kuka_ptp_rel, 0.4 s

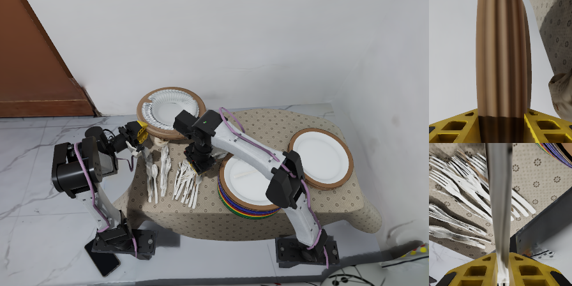R joints 57 126 125 -83 -11 107, 218 80 158, -11 18 -98, -77 -64 -3, 8. L joints 20 104 30 63 66 99, 381 288 138, 69 -72 -8, -7 4 -100, 29. Camera -159 19 965, 51 1 -86, 5 -100 2

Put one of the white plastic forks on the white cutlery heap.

R: PTP_REL {A1 1.48, A2 6.86, A3 2.75, A4 3.59, A5 0.50, A6 -6.25}
R: GRIP(1.3)
L: GRIP(0.0)
